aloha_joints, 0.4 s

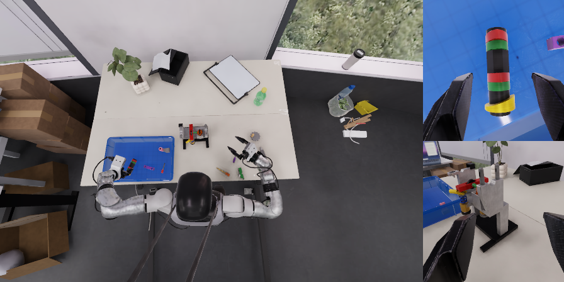R joints 4 -68 -7 -16 67 2 43, 283 -153 194, 60 80 -7, 80 -60 -2, 59. L joints -83 119 -124 11 -74 -1 -43, 168 397 60, 43 -15 -89, -35 -94 -1, 52. Camera 19 -43 1053, 30 0 -95, 3 -100 1
[-1.448, 2.078, -2.166, 0.198, -1.290, -0.017, -0.759, 0.63, 0.077, -1.191, -0.130, -0.286, 1.175, 0.043, 0.746, 0.71]

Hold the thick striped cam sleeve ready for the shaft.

[-1.410, 1.906, -2.313, 0.289, -1.432, -0.156, -0.690, 0.63, 0.077, -1.191, -0.130, -0.286, 1.175, 0.043, 0.746, 0.72]
